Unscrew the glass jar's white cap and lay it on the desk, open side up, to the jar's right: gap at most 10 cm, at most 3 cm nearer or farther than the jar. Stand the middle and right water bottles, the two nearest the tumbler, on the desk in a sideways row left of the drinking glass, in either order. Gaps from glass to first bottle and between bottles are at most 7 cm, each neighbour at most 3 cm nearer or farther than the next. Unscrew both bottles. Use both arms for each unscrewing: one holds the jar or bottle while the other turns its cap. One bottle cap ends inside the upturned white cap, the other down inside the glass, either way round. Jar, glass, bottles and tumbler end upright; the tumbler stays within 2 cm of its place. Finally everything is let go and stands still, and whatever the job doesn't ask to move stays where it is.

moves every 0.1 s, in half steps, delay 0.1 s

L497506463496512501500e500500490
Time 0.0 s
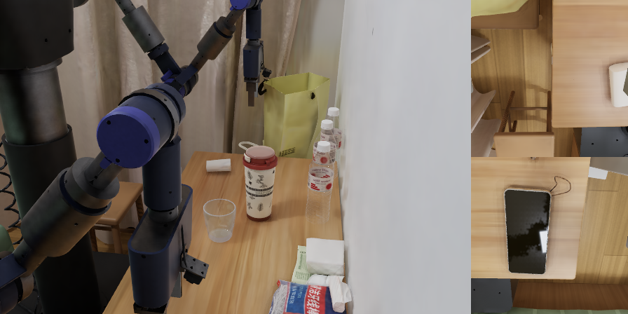C526 R477627374496600501487500401090e420612374 L515627604501600496484497401090e460612619

L484520366487538504500e498502461
L449532265478568510500e495502432
L396532208470586516500e493500413
L348520212467584520500e488498410
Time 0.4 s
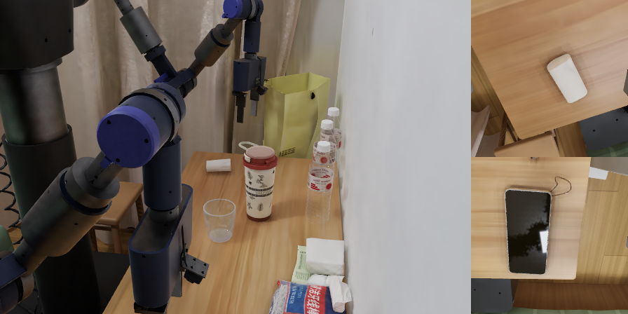C526 R477627374496600501487500401090e420612374 L506632568491599486450483415090e459613611

L336506271471570521500e485496422
L383498364483544515500e490496447
L455496448495516505500e498496477
L496496489
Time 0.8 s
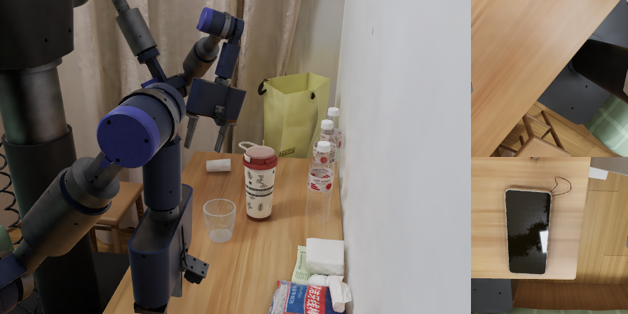C526 R477627374496600501487500401090e420612374 L478634528470593478423463448090e456613598

L503496496
L505496497
L505498497
L503498496
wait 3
L500498488496504499500e505498497
L497492454491516496500e519490487
L489484414486532491500e536476475
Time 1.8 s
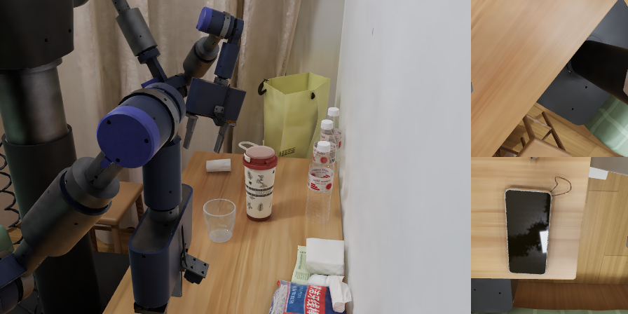C526 R477627374496600501487500401090e420612374 L478633525471593477421463451090e458611596

L477478383480548488500e552464464
L464478364474556487500e562454457
L454482356474560487500e567442452
L447488359476564487500e570430445
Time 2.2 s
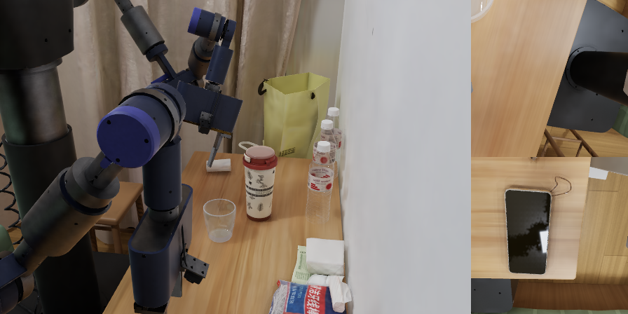C526 R477627374496600501487500401090e420612374 L472630499469591472407465491090e469603589

L446498371476562485500e566422444
L454510385479556483500e564416448
L469520400481550484500e558412446
L491526414485542485500e549414451
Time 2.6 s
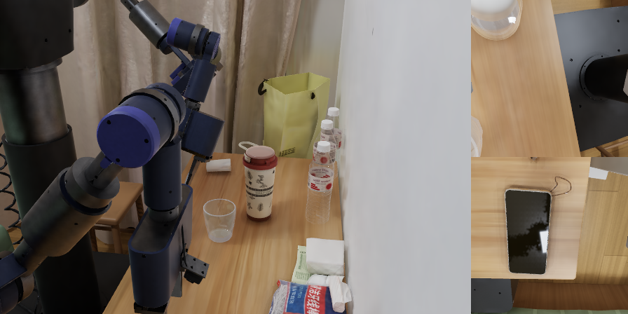C526 R477627374496600501487500401090e420612374 L461631472466589471411478539090e483587577

L510530429487532483500e538418455
L526526440487524483500e530426463
L536522454489518485500e524438472
L533516466492512488500e515454478
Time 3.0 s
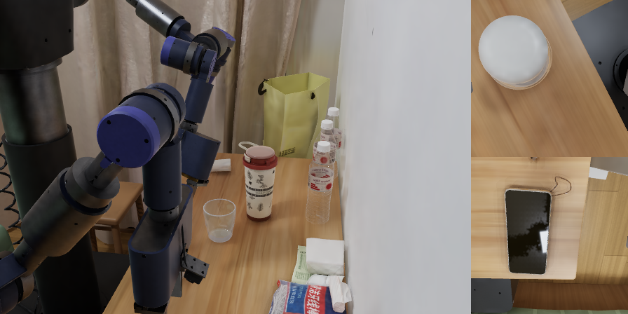C526 R477627374496600501487500401090e420612374 L463637457469590470421494561090e491571568

L522508480495506493500e507472485
L507502493e503490495
hold
hold
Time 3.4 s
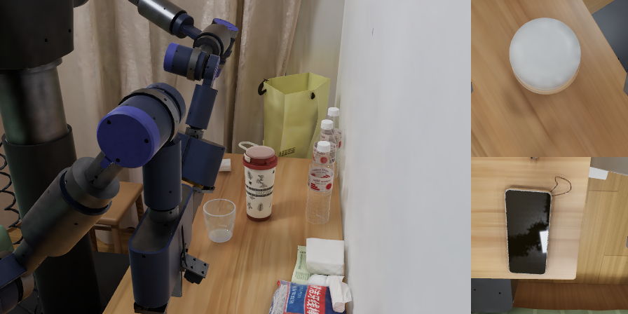C526 R477627374496600501487500401090e420612374 L467639453472590468423499564090e493565566

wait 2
R501508504502502498500e492504500
R500528520507504495500e471512504
R496552540516510493500e443522509
R488572561526518491500e418528512
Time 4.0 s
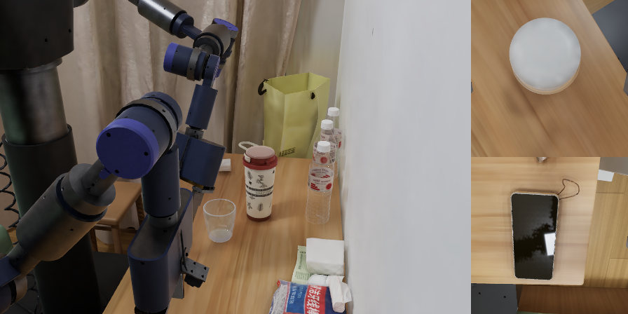C526 R477632377499600505484504401090e415613374 L467639453472590468423499564090e493565566

R480578580535524491500e397530516
R473574594542532494500e382526517
R465562601549542498500e374518517
R462542596553548500500e368510518
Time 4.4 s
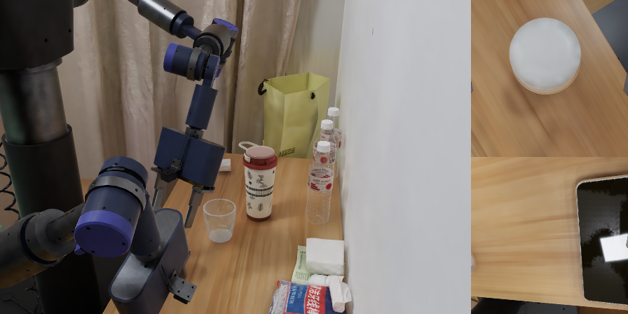C526 R473646395510594532463533413090e393619377 L467639453472590468423499564090e493565566

R463524584554552505500e372500519
R469508565549552508500e384492517
R472498545543546511500e403488515
R480494527533536509500e426488512
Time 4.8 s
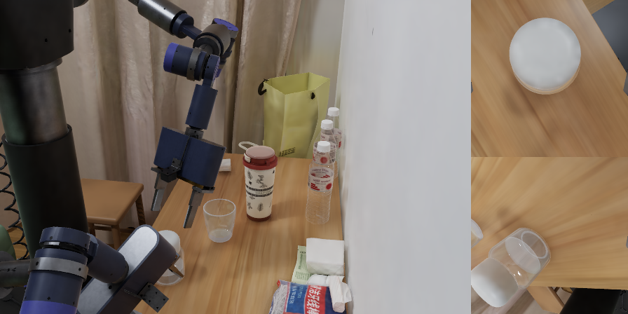C526 R467650411525577559434558452090e369619381 L467639453472590468423499564090e493565566

R489496512519522506500e456490505
R495498505506506501500e485496501
hold
hold
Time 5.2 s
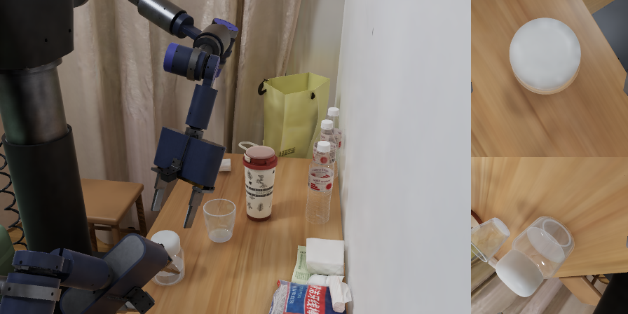C526 R465650414530571564427560468090e359617383 L467639453472590468423499564090e493565566

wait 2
R497502514507506504500e490498510
R489506547524522511500e462494539
R479508582545542521500e428484573
R472508598561558533500e405470599
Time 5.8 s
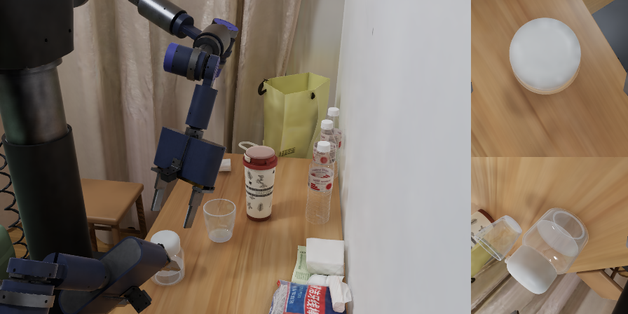C526 R464650420535563569421559486090e353616389 L467639453472590468423499564090e493565566

R470506590567570540500e396454614
R472508568569574544500e397440616
R473512543563570543500e415434607
R475514522548558536500e436440587
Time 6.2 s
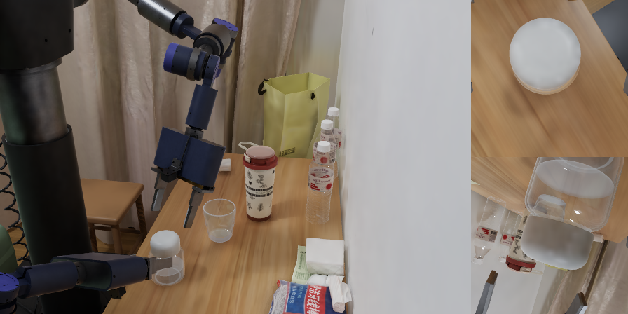C526 R458652437558541571418523553090e334607410 L467639453472590468423499564090e493565566

R484512507528536522500e463460552
R491506502511514508500e486484520
hold
hold
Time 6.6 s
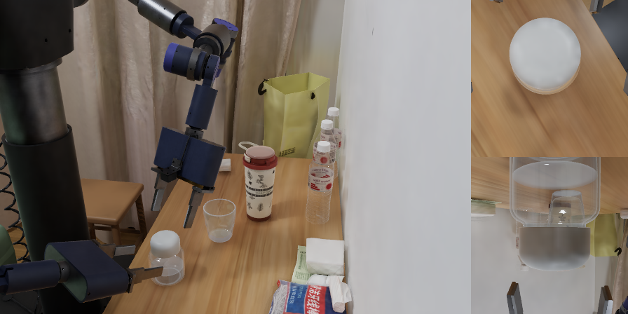C526 R456653439567537564431501572090e326599421 L467639453472590468423499564090e493565566

hold
hold
R506508509 L497508495500500500491
R511514516 L496518491500500500491
R511512518e495508464 L496520489
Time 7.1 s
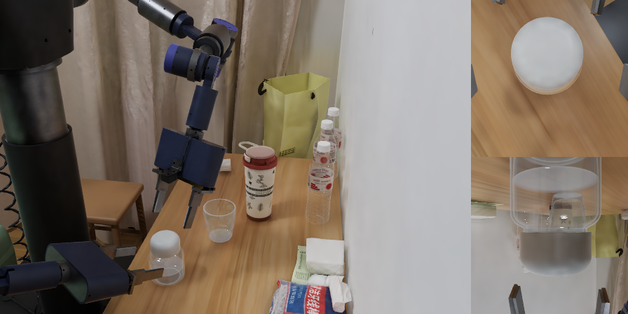C526 R456654440568537564431500573090e326600421 L467640453472590468423499564084e492565565

R511512516e491508453 L494518491
R508512512 L493516493
R505506507 L497510495
R507504507e498504471 L497508495
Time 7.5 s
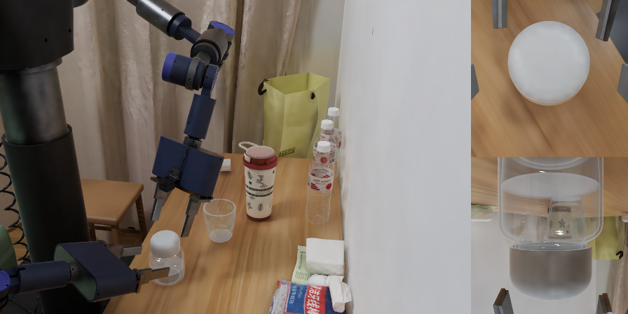C526 R458657443568537564431501573090e326601416 L466643451472590468423499564082e490567564

R508506510e497506463 L497512495e500492492
R508506510 L496514497e500492492
R509504508 L497510495
R509504508 L497510495
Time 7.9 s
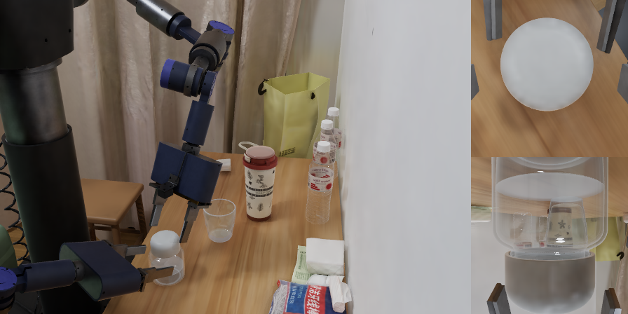C526 R460658445568537564431501573090e326602411 L465646450472591468423499564082e490566563

R507504507e503506476 L496510497
R507504506e500506469 L498508498
R505504505 L496508497
R505502505 L496506497
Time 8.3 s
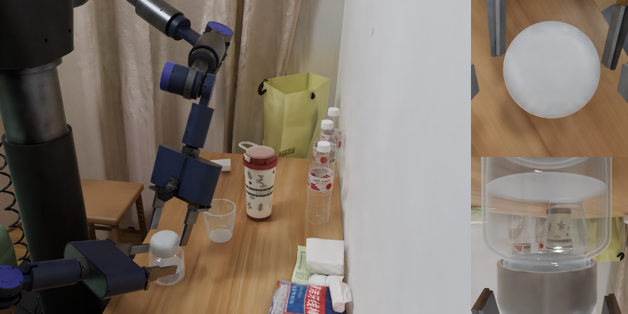C526 R462658447568537564431501573090e327603409 L465647449472591468423499564082e489567562

R505502505 L496506497
R503504505 L498506498e501490494
R504504503e502504480 L498504498e503488495
R504502503e501504476 L500504498
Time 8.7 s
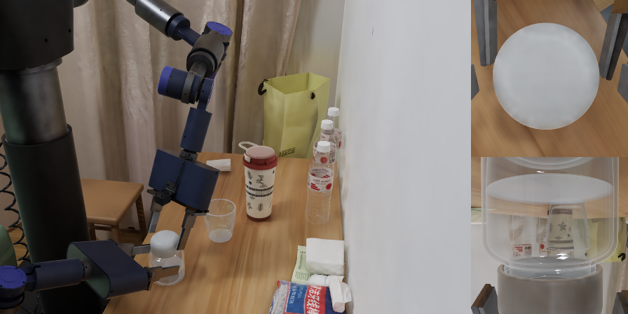C526 R463659448568537564431500573090e328604409 L464650449472591468424499564082e489567561

R504502503 L498504500
R504502503 L498504500
R504502503 L498504498
R504502503 L498504498
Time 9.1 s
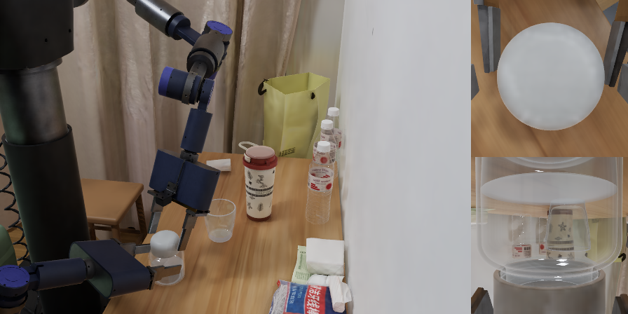C526 R463659448568537564431501573090e328604406 L464650449472591468423499564082e489566561

L498504500
R502502502e500502488 L498504500
R503502505e503504486 L498504498e501490494
R504502503 L498504498e501488494
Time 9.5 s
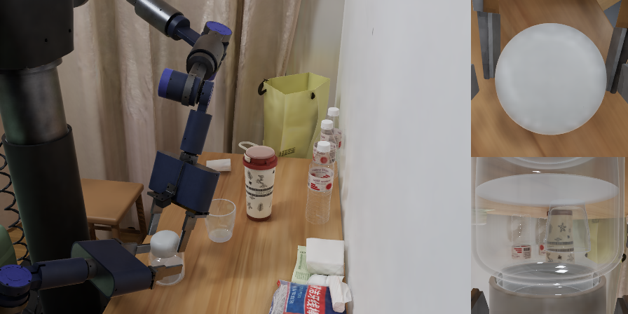C526 R464660449568537564431501573090e328605405 L464651448472591468423499564082e488566560

R504502503 L500502498
L498502500
R500500500500500500460 L498502500500500500460
R500500500500500500460 L500500500500500500460
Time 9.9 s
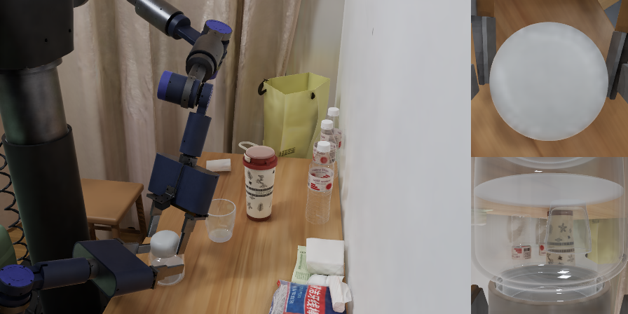C526 R465660449568537564431501573083e329605405 L464652448472591468423499564073e488565560

R500500500500498500460 L500500500500500500460
R500500500500500500460 L498500500502500500460
R500500500500500500460 L500500500500500500460
L498500500500500500460
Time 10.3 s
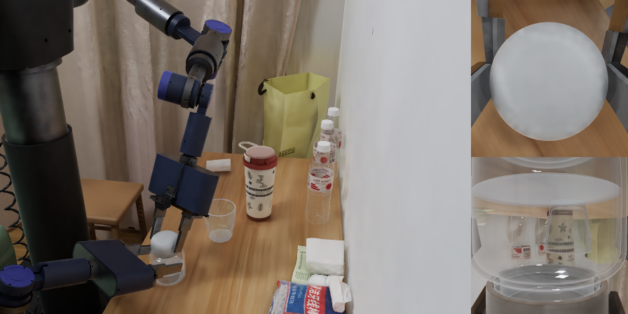C526 R465660449567537564431501572078e329605405 L464652448472591468423499564063e488565559

hold
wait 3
L502498500500492500490
L500494500500484500490
L500496498498476502490
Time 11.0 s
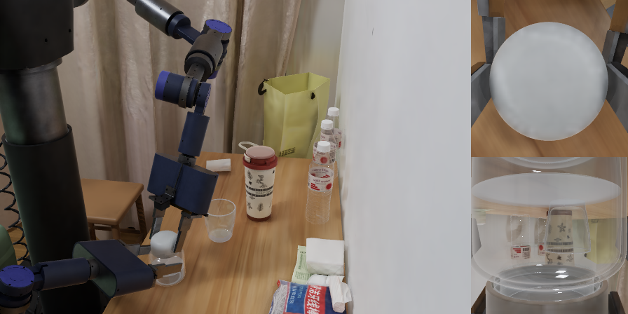C526 R465660449567537564431501572078e329605404 L464652448474591468421499562063e489565560

L502498498498470502490
L500500498498466500490
L500500498500466498490
L500500500500468498490
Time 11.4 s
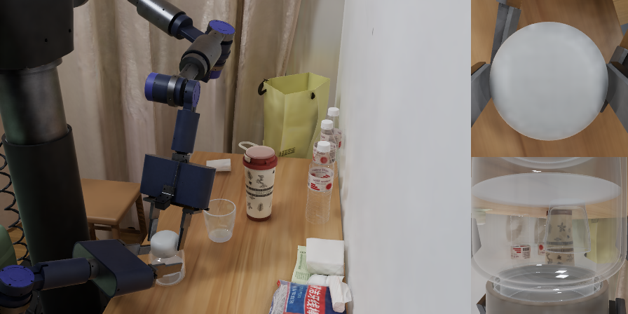C526 R465660449567537564431500572078e329605404 L464651448482591462409499540063e490566564

L502500500500466498490
L500498498500468500490
L500498498498468500490
L502500500498466500490
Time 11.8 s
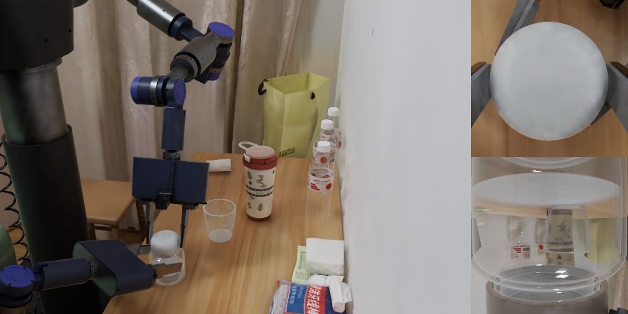C526 R465660449567537564431500572078e329605404 L464651448493591459401499515063e490568564

L500500500500466500490e491506492
L500500498500466500490e488504487
L502500498500468498490
L500500500500466498490
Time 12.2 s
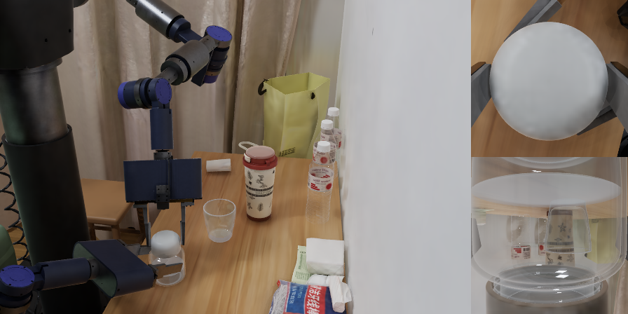C526 R465660449567537564431500572078e329605404 L465651448504591458401499487063e488571564

L500498500500466500490
L500498500500466500490
L500498500500464500490
L500496500500464498490
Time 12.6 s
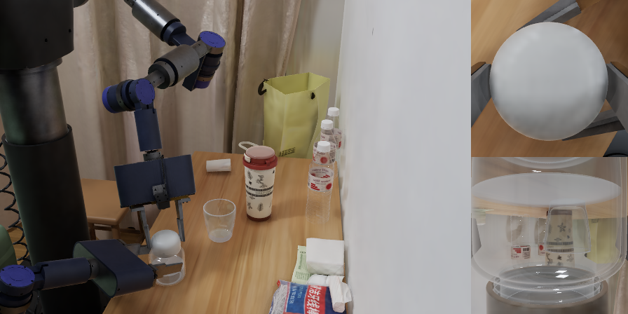C526 R465660449567537564431500572078e329605404 L465651448515591461408499461063e483574560

L500494500500464498490
L500494498500464500490
L498496498500464500490
L498490500500480500490
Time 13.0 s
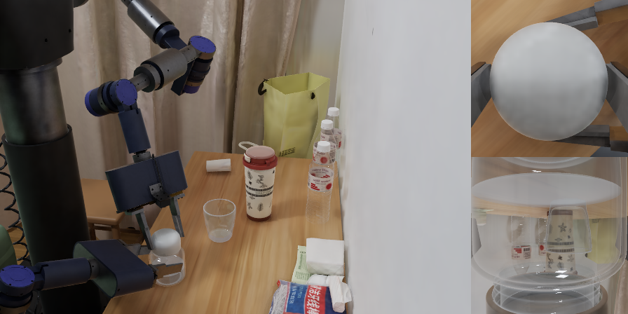C526 R465660449567537564431500572078e329605404 L465650448526591468423499436063e477575555

L498484500
L502482500e513480496
L502482500e513478495
L502480498
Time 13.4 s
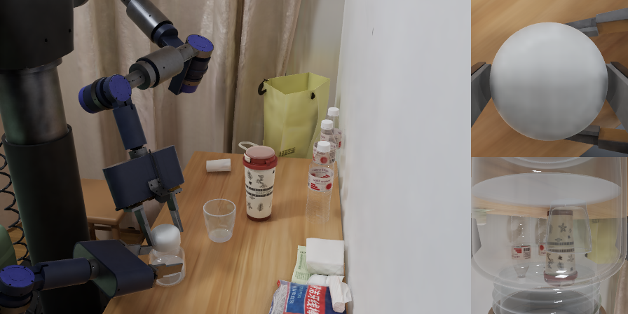C526 R465660449567537564431500572078e329605404 L465647448528591469427499432063e476574553

L502482498
L502482500
L500482500
L500482500
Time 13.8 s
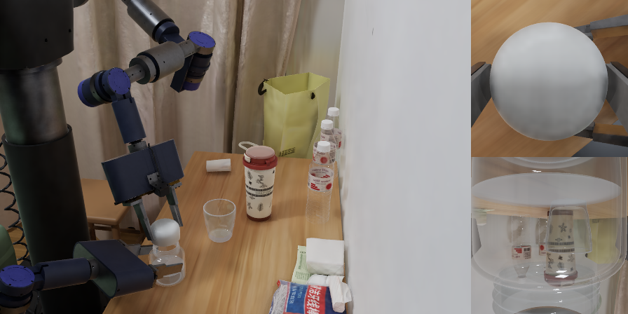C526 R465660449567537564431500572078e329605404 L465643448528591469427500432063e478571552

L502482500e511480496
L502490500e509482496
L502496498
hold
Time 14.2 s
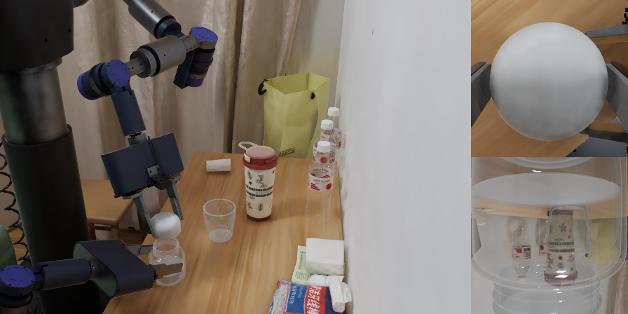C526 R465660449567537564431500572078e329605404 L465640448528591469427500432063e479568551

hold
hold
R500500500500500500514
R500500500500500500513
R500500500500500500508
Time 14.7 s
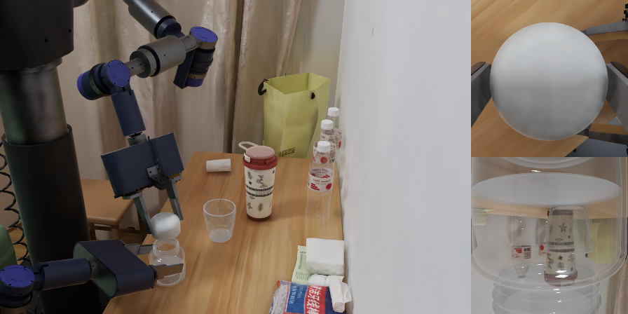C526 R465660449567537564431500572087e329605404 L465640448528591469427500432063e479568551

hold
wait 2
R500490500503500495500
R502478502508500491500
R502462502515500487500
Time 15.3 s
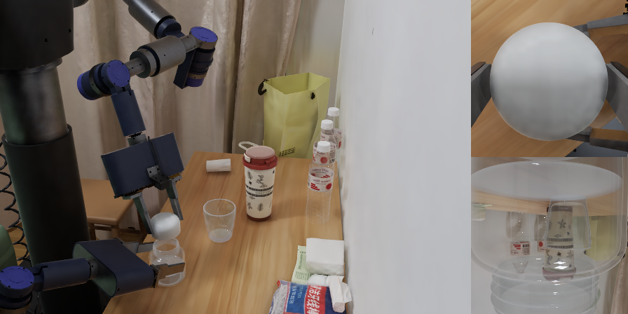C526 R465658450568534565431501572091e329605405 L465640448528591469427500432063e479568551

R502450502520500482500
R502450500522502480500
R502450500520502480500
R502448502520500480500e507504506
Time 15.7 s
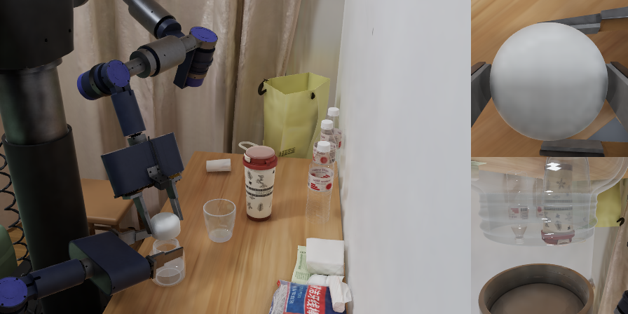C526 R465648450571515568431501572091e329605408 L465640448528591469427500432063e479568551

R504446503520500480500e510506500
R502458498517500485500
R502466500513500486500
R502482500507500493460
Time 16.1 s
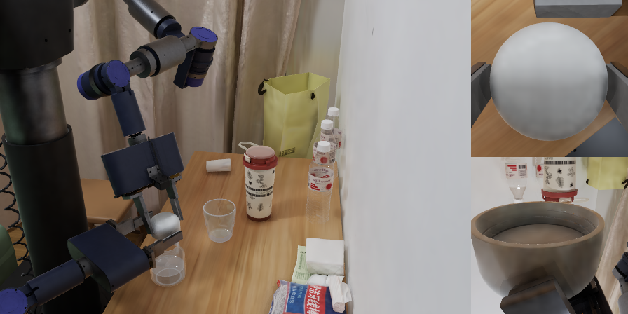C526 R465639450572495569431501572091e331606409 L465640448528591469427500432063e479568551

R500496500502500500460
R500500500500500500474
R500500500500500500484
R500500500500500500484
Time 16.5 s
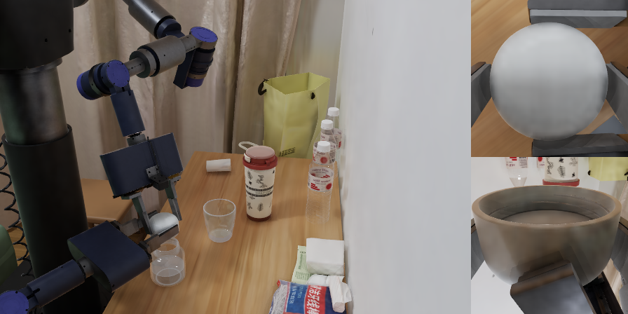C526 R465637450572493569431500572063e332606410 L465640448528591469427499432063e479568551

R500500500500500500484
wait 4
L500500500500500500514
L502500500500500500513
L500500500500500500507
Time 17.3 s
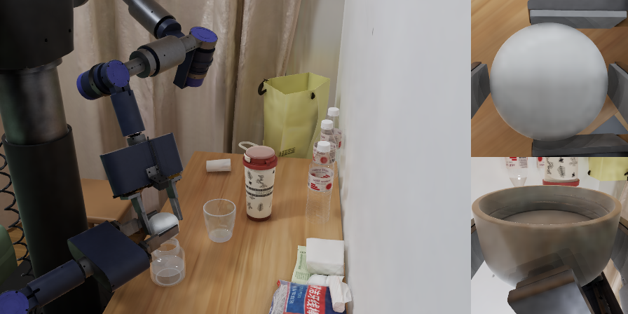C526 R465637450572493569431500572063e332606410 L465640448528591469427499432073e479568551

hold
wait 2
L492470511
L482442519
L491452494492502498514
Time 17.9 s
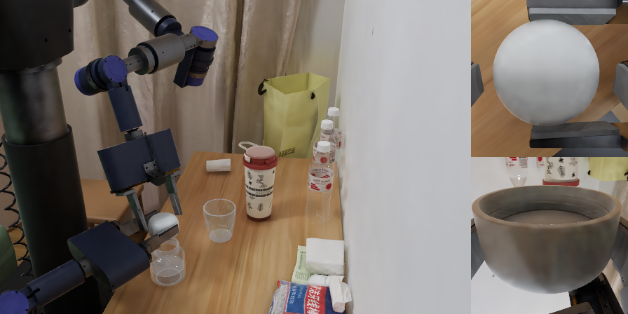C526 R465637450572493569431500572063e332606410 L463636449528591469426499432077e480568551

L504472472484502497514
L508468451475502495500
L509458435466504495500
L510456431466506495500e514496511
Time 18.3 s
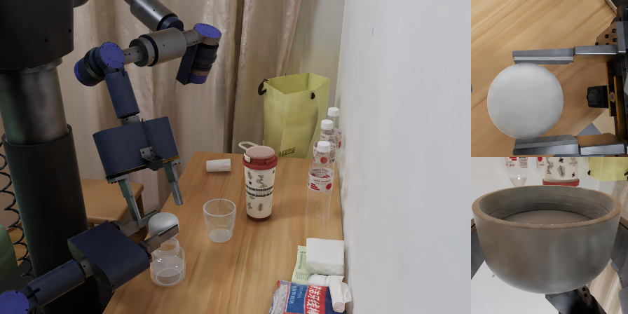C526 R465637450572493569431500572063e332606410 L464627441530584455425491434091e482566553

L512456431466504495500e511496508
L512454431464504495500
L512456431467506493500
L511458433467506493500
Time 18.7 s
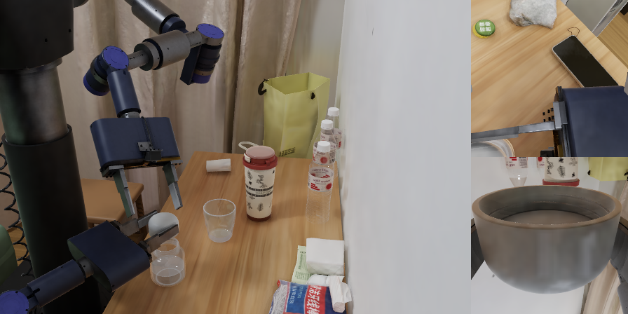C526 R465637450572493569431500572063e332606410 L466616425530568433422477441091e483568555

L510456433464504495500
L510456431466504495500
L510456431466504495500
L505462444472504496500
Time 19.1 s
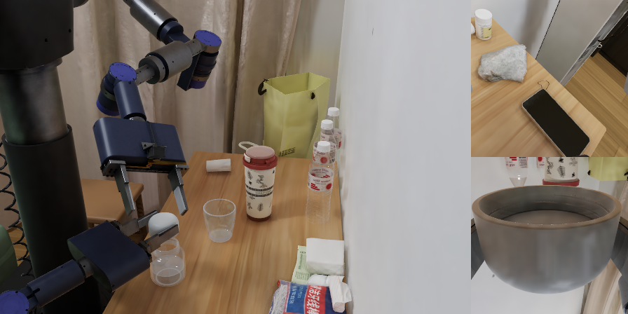C526 R465637450572493569431500572063e332606410 L469607410531547417420466451091e481572556

L503472456478504496500
L502486478488502498500
L499498496
hold
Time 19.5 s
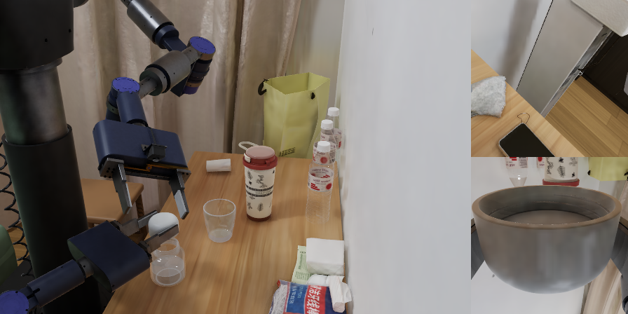C526 R465637450572493569431500572063e332606410 L471602403530535411418462457091e477576555

hold
L496502501e498504502
L485506503499504504500e492520511
L470508506496508509500e483540521
L461510511493512513500e473556531
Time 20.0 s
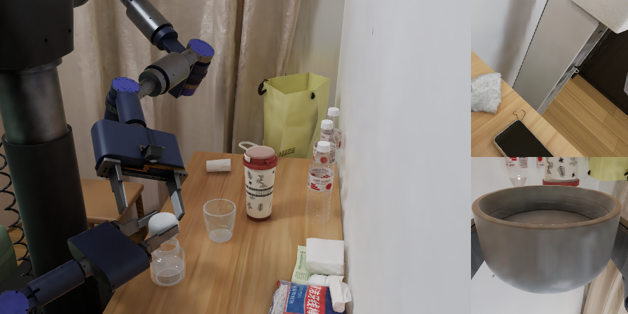C526 R465637450572493569431500572063e332606410 L467603403527535410418459460091e475579557

L458510518491514514500e463572543
L464508527489512516500e448584555
L474504536484508517500e434590564
L492504549480504516500e419592576
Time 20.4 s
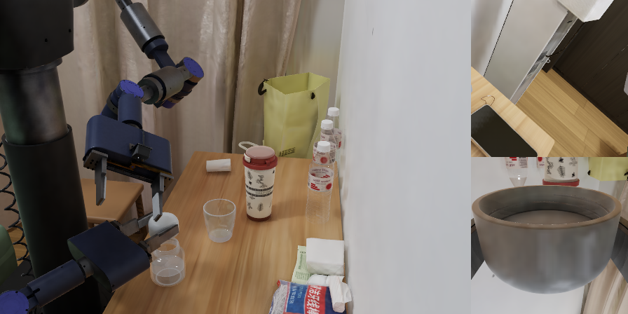C526 R465637450572493569431500572063e332606410 L459603407514529405419448472091e466595567

L513508566479500512500e403592587
L536516585478494508500e387586598
L556530607479486504500e373576605
L572546631482480498500e359560610
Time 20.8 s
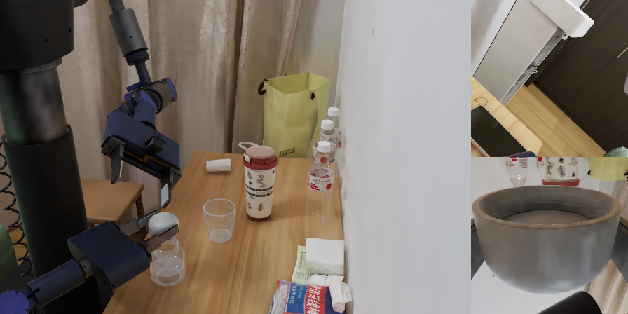C526 R465637450572493569431500572063e332606410 L463603422515513402423439480091e444613586

L579562655487474493500e351542613
L578578679494470489500e346522614
L568590699504468482500e343502613
L555596715510466482500e345482610
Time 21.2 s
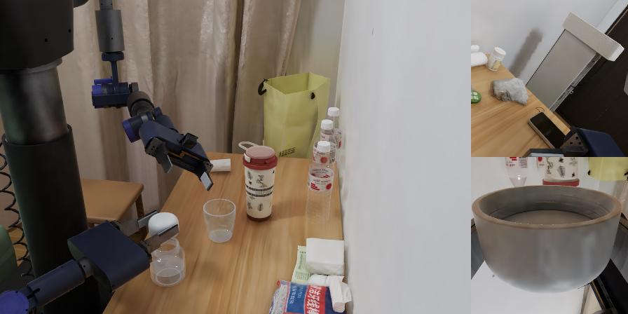C526 R465637450572493569431500572063e332606410 L480616457534503406422446470091e413620609

L539594724517466479500e353464603
L519586722521470478500e361450592
L500574714527476475500e373438583
L486560699531480476500e391432574
